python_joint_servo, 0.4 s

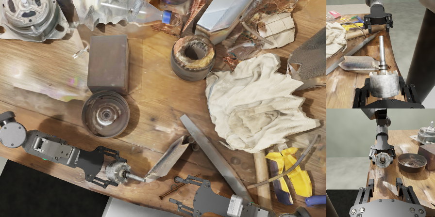R joints -2 49 -49 -102 28 -23 44, 190 13 141, -4 100 -9, 100 4 0, 43. L joints 24 76 30 -102 -38 -36 -49, 181 166 103, 3 -96 -29, -100 -4 1, 53. Camera 180 46 1026, 20 8 -98, 36 -93 0
right.servo_j([-0.033, 0.864, -0.853, -1.778, 0.483, -0.404, 0.765])
right.gripper.move(0.043)
left.servo_j([0.418, 1.325, 0.520, -1.776, -0.665, -0.637, -0.861])
left.gripper.move(0.053)

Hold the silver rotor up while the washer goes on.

right.servo_j([-0.034, 0.864, -0.853, -1.779, 0.483, -0.404, 0.765])
right.gripper.move(0.044)
left.servo_j([0.481, 1.505, 0.502, -1.887, -0.627, -0.565, -0.689])
left.gripper.move(0.033)
